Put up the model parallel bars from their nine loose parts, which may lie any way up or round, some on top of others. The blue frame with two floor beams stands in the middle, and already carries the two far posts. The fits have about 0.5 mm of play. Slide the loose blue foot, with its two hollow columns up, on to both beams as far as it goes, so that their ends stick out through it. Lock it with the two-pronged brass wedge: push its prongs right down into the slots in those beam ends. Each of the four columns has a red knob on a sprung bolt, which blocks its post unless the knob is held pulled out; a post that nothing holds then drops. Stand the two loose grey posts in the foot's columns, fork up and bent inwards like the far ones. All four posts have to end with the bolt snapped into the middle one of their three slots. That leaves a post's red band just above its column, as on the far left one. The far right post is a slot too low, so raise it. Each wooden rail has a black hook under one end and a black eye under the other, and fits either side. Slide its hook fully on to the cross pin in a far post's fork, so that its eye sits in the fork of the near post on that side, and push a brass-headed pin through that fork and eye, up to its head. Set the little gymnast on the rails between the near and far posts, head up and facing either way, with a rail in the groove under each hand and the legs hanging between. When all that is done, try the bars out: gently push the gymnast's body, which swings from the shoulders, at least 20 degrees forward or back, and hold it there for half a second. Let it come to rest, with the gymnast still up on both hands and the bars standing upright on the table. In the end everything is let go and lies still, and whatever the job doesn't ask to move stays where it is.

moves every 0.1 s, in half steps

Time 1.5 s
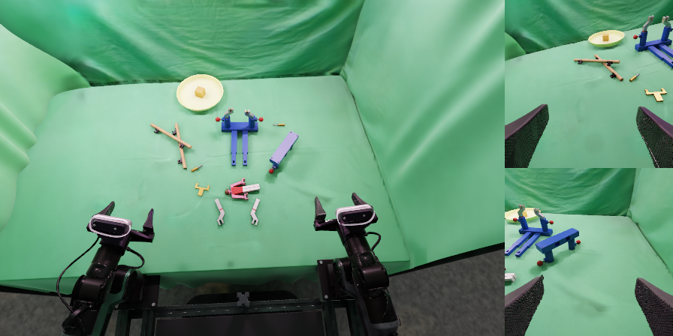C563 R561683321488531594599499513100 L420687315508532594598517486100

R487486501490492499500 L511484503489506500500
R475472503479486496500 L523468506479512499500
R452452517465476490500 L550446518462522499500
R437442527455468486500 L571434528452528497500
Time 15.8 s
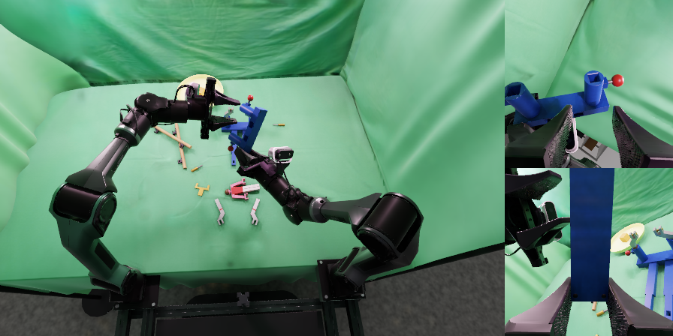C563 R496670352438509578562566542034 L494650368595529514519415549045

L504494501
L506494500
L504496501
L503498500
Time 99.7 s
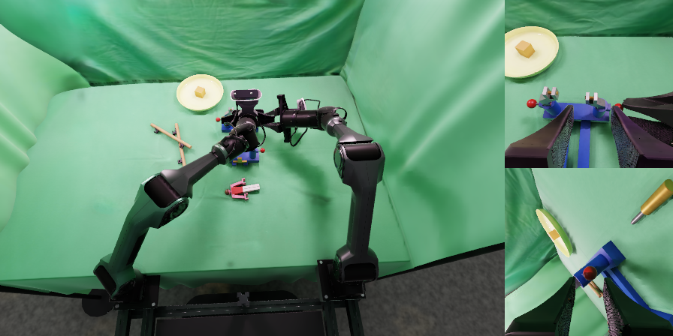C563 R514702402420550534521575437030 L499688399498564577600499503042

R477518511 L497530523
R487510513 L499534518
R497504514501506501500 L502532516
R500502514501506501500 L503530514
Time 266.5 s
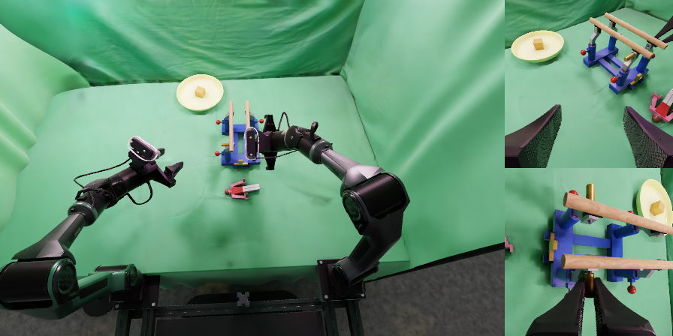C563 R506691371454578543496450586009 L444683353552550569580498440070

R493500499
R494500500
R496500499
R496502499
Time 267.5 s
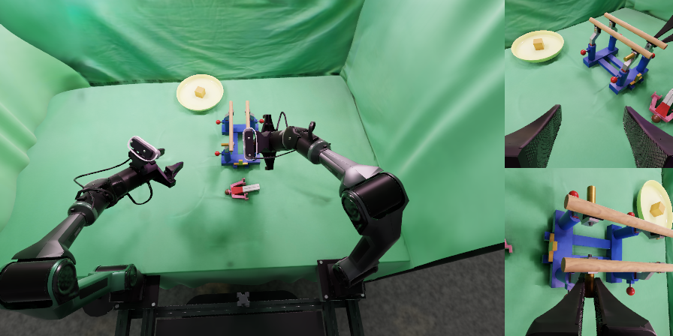C563 R505691371455578543495449586009 L444683353552550569580498440070

hold
hold
hold
hold
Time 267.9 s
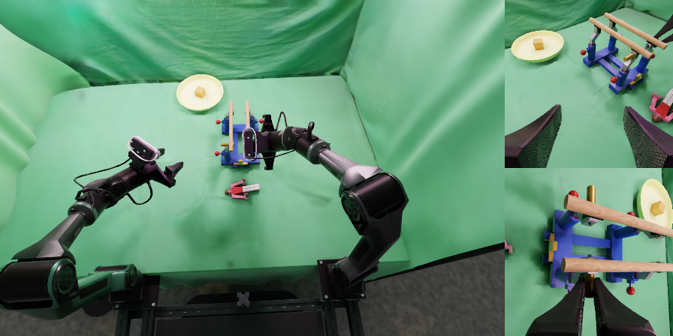C563 R505691371455578544495449586009 L444683353552550569580498440070

R497502500500500500514 L503496517494486497500
R500502500500500500512 L504492532490472493500
R500502500500500500508 L505484549480448480500
R508498500 L502478558473430470500
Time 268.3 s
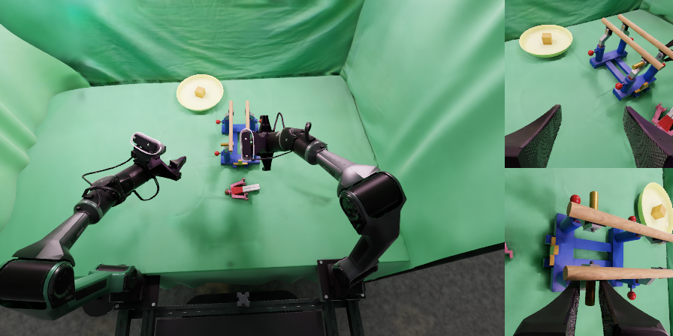C563 R503692370455578543495449586020 L446683356546553572586493450070

R516490498 L499486547464420459529
R523482494 L496498533460418455529
R530468484 L499520513453422451516
R535458473 L503534497449426449500
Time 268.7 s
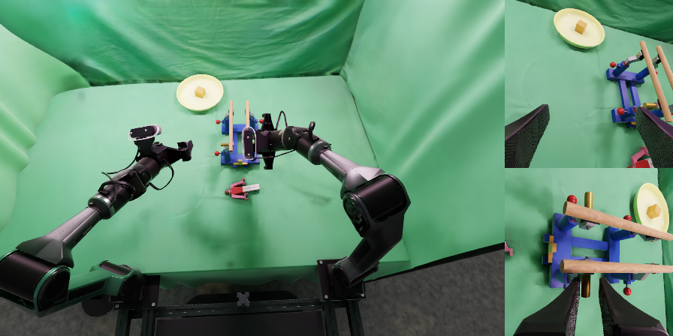C563 R505689370455577544496448586020 L446681361526559576594466495098

R555474490501514496500 L508544480443432449500
R574492511503526494500 L515550470442434448500
R605498536511548497540 L525554460439438448500
R628490556518564501540 L534554455437440447500
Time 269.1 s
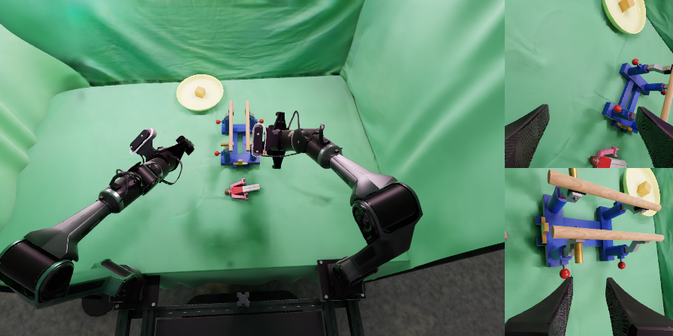C563 R516686372464577553510446584045 L448689356518577561569446547099

R630474559527566513534 L542550452437444447500
R623462554531564520515 L551548452437446444500
R601456538533550529505 L565540451436448442500
R579452525533542538500 L577534450437450441500
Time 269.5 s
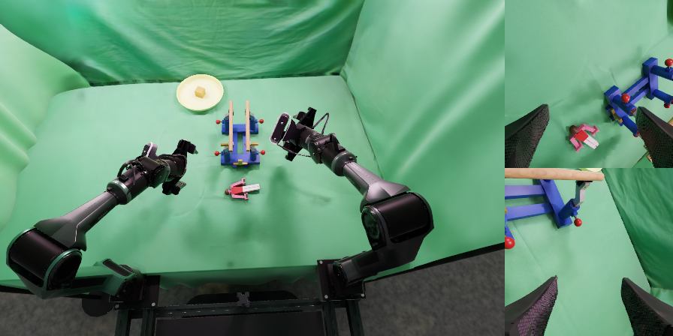C563 R533683380478565572539438568069 L455695349526586543536450579099

R552458507527528538500 L596528451436454440500
R531468497516514532500 L572518464456472459500
R518472487513506538500 L580514467454474458500
R504482467505500547500 L603518470449472452500
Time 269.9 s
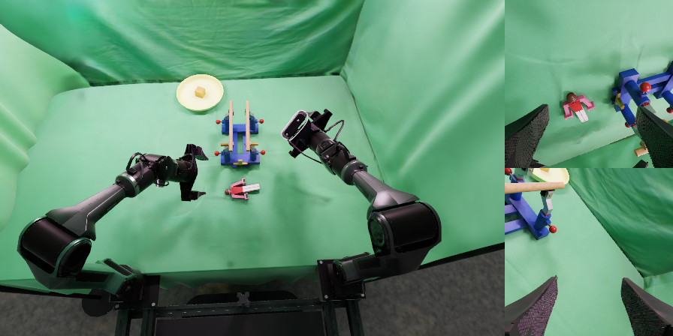C563 R540677380475550583562443554069 L469698343545586524502472596099

R493488451498494557500 L636524468440468444500
R475504428482490561500 L629534475450474454500
R467516411471486561500 L607542485464482468500
R467526405464484551500 L574540494480490483500
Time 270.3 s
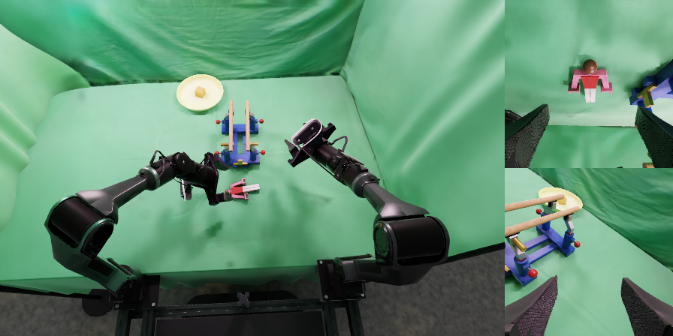C563 R536678369455546576574472561069 L487704339562578511483499599099

R471530410461486543500 L552536501491494492500
R481524428468490530500 L531522503
R487520442475494520500 L518510501
R497512466486496511500 L511502500
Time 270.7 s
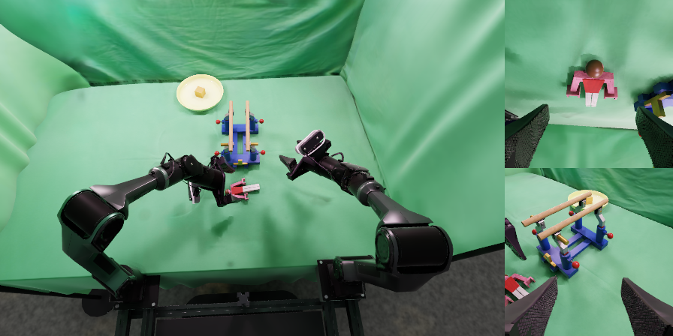C563 R532682358442550564573498568069 L491708340563577511480502598099

R503506480493498504500 L510502499
R506502491 L510502499
R507502493 L510502499
R507502496 L508500500
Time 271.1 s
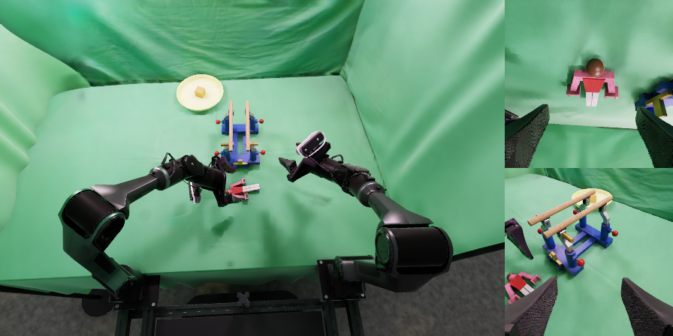C563 R531682357440550563573500569069 L492708340563577511481502598099

R507500496 L506500500
R504502496
R503502497
hold
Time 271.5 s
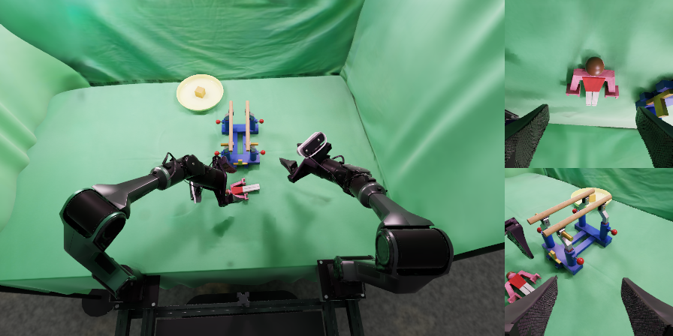C563 R532682357441550563573500568069 L492708340563577511481502598099

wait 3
L516518501
L533536504
L538542507
L534540508
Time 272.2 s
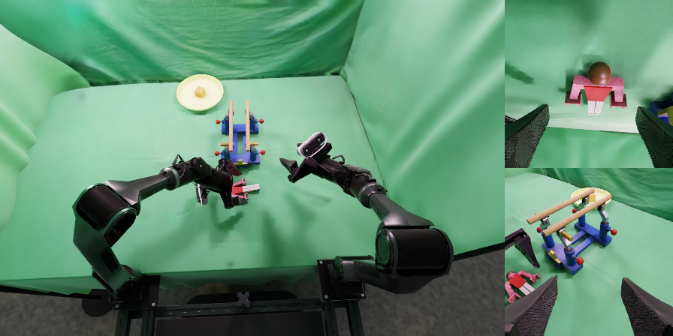C563 R532682357441550563573500568069 L496712340563577509482503598099

L524528510
L514518508
L507508507
L503502506
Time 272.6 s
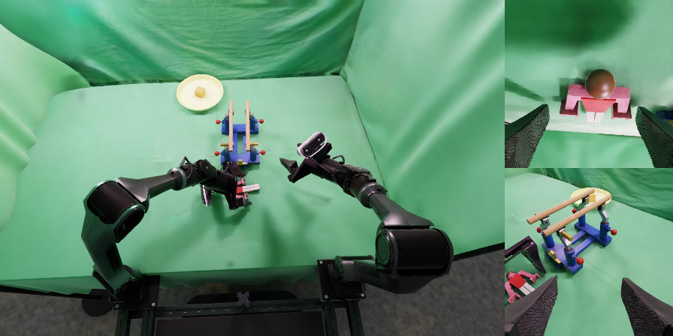C563 R532682357441550563573500568069 L500717340563577510482503598099

L501500504
hold
L499500504503500500465
L499500501503500500465
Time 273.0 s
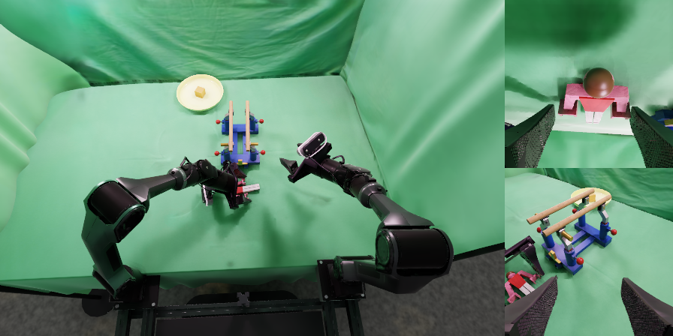C563 R532682357441550563573500568069 L500716341563577510482502598085

L499500501503500500479
L497502500500500500490
L497502497500500500490
L497502497499500501490
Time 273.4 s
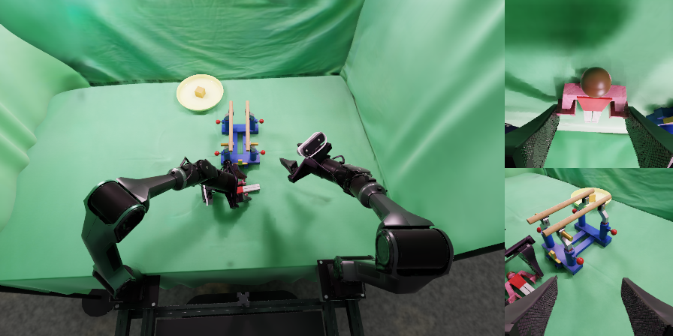C563 R532682357441550563573500568069 L500716341564576511482501598075

hold
hold
L500464503501490490490
L500428508506480480490
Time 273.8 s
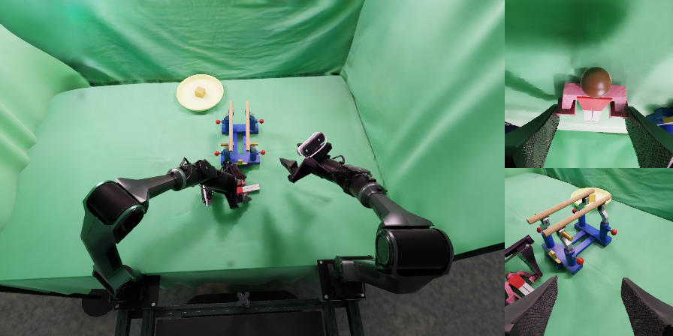C563 R532682357441550563573500568069 L500715341565575512480501598075

L511394514508472472490
L524376521510466467490
L538386521508468469490
L550402518508472472490
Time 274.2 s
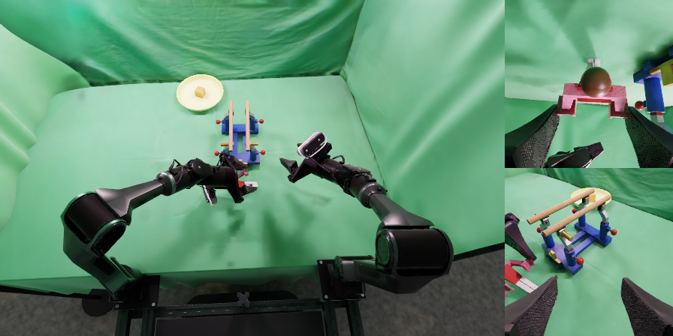C563 R532682357441550563573500568069 L504699343572564527464501593075

L545430517507482482490
L535452515504488487490
L524466513504494493490
L521476510504496496490
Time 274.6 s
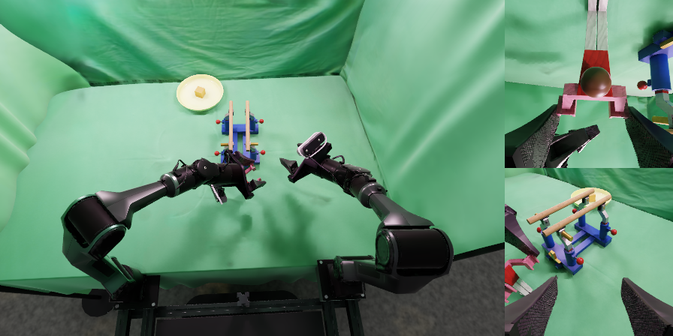C563 R532682357441550563573500568069 L509693345574559532458502591075

L521482510504498496490
L521484510
L516486510
L511488508
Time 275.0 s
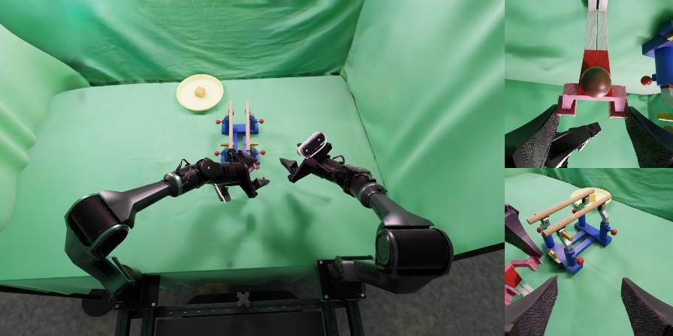C563 R532682357441550563573500568069 L511692345574559533458502591075

L507488507
L506490506
L506490506
L504488507
L504490507
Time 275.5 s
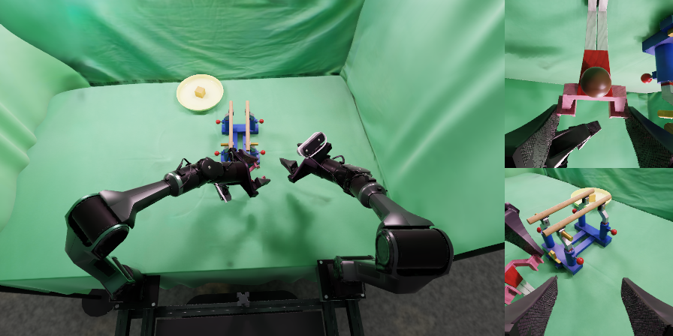C563 R532682357441550563573500568069 L512691346574558533458502591075

L503494503
hold
hold
hold
L504470496513512504490
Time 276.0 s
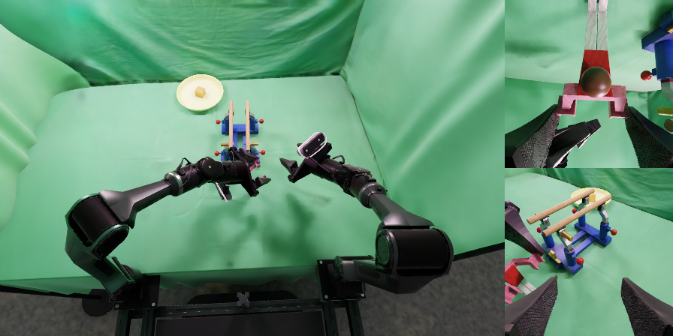C563 R532682357441550563573500568069 L512690346574558534458501591075

L511438491524526507490
L503398477544546521490
L490368465557560531490
L463372449564566543490
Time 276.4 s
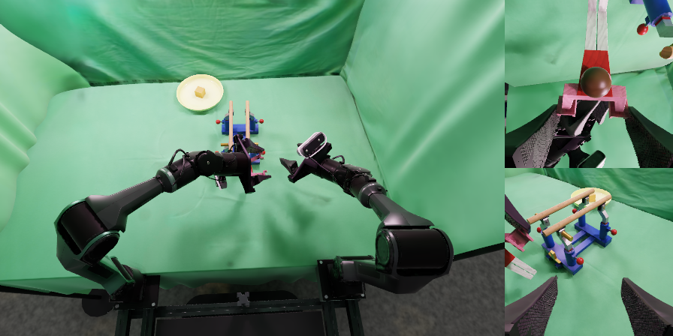C563 R532682357441550563573500568069 L513675343576559529483475595075

L442388440568566550490
L433428459565560559490
L433458482567556566490
L441488526567548572490
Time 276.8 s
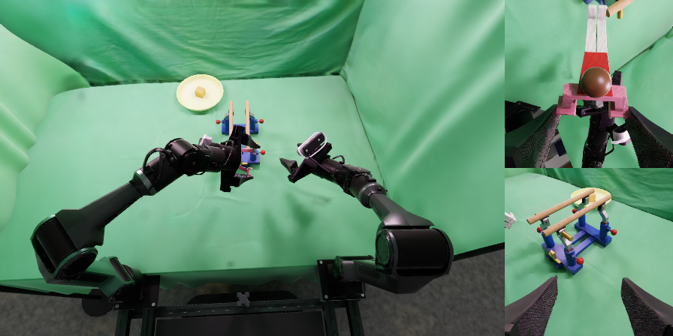C563 R532682357441550563573500568069 L505663338567569527522447582075

L448504558568544576490
L457510589566538579490
L463520609564536583490
L468522620561534586490
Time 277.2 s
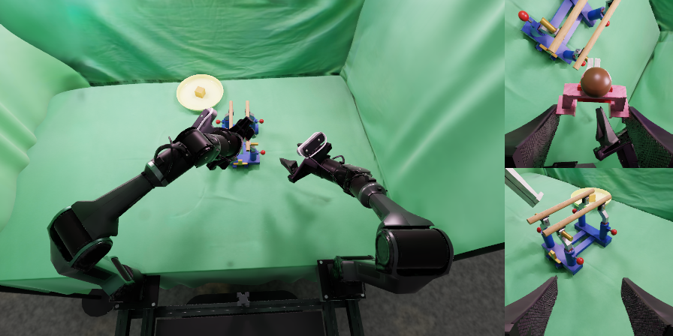C563 R532682357441550563573500568069 L497664353540580545567441546075

L471520626561532589490
L475516627560530590490
L477512626557528590490
L482512606549522582490
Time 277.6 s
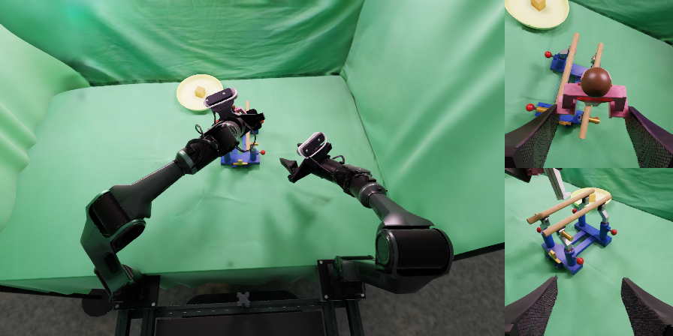C563 R532682357441550563573500568069 L494668374512574566594471516075

L486512588541518572490
L490516558529512551490
L493520538519510535490
L496538521510506518490
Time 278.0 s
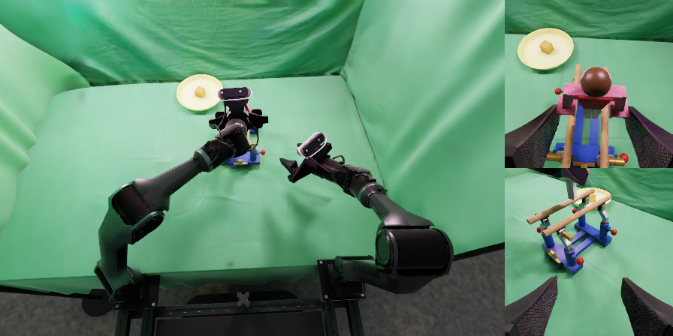C563 R532682357441550563573500568069 L493672384498565576600496506075

L499558510506504508490
L497578506
L497584503
L497556503
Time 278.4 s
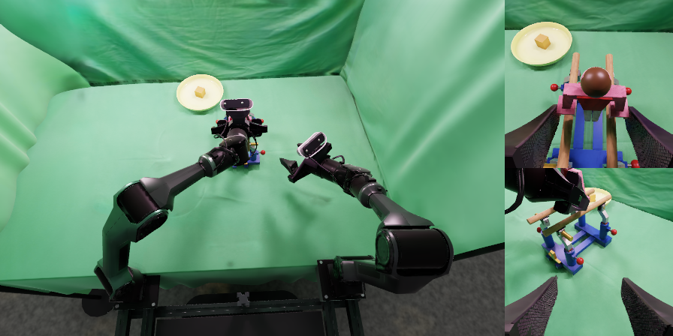C563 R532682357441550563573500568069 L493684385497564577600499504075

L496526501
L496504501
L496498501
L494498500
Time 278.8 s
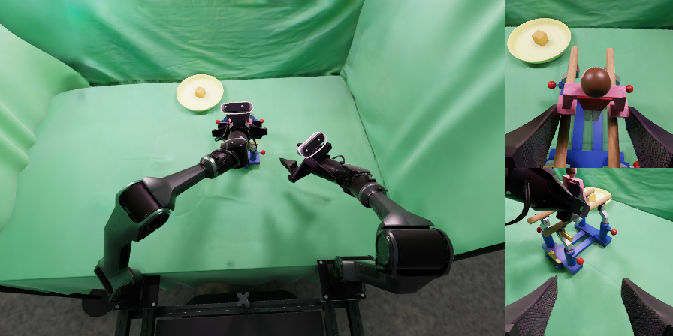C563 R532682357441550563573500568069 L493686385498564577600498504075

L494498500
L494498500
L497496500
L497496500
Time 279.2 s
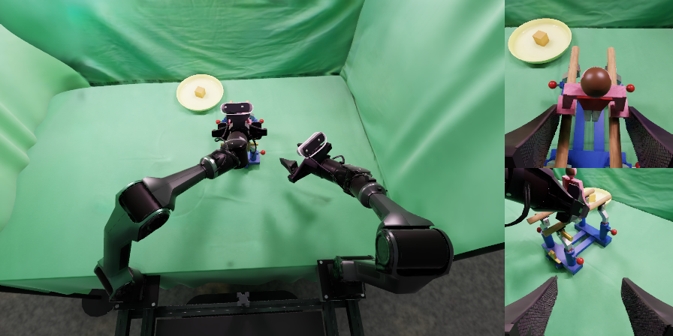C563 R532682357441550563573500568069 L493687385497564577600499504075

L497496500
L497496500
L497496500
L499496501
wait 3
L499504501
L497510503
L497514503
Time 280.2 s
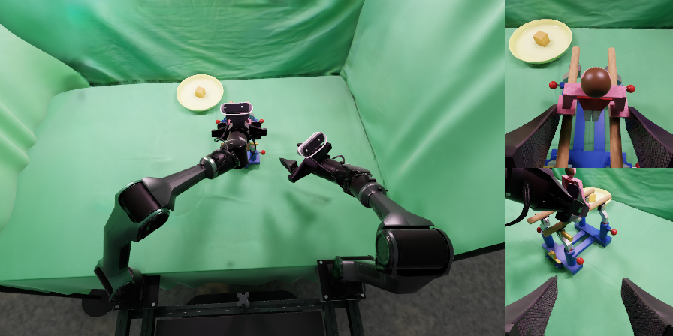C563 R532682357441550563573500568069 L492687385497563577600499504075

L497518503
L499514501
L497512503
L497510503
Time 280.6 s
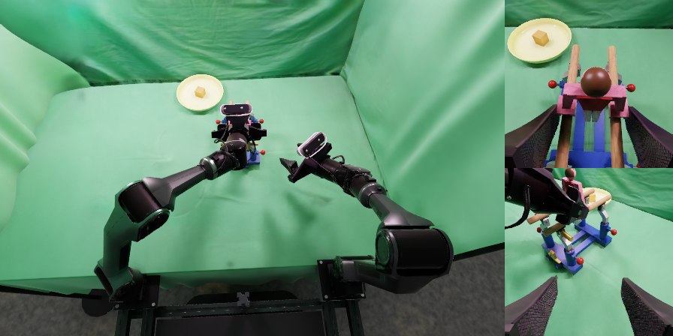C563 R532682357441550563573500568069 L492688385498563578600499504075

L497510503
L499510501
L499510501
L499510501
L499508501
L499506501
L500506500
L500504500
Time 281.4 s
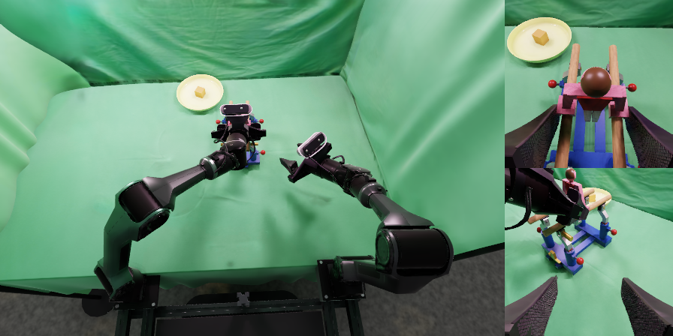C563 R532682357441550563573500568069 L492689385498563577600499504075

hold
hold
hold
hold
L500500500501500501522
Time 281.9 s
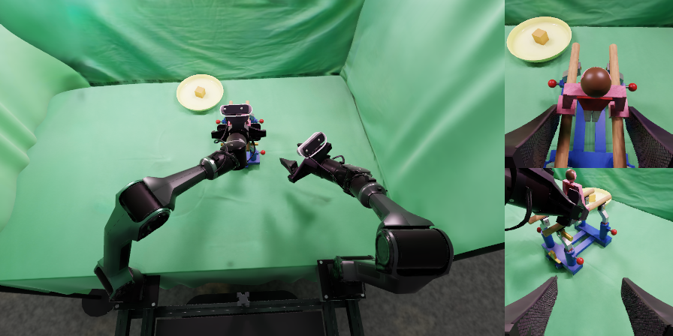C563 R532682357441550563573500568069 L492689385498563577600499504078

L500500500501500501522
L500500500500500500514
hold
hold
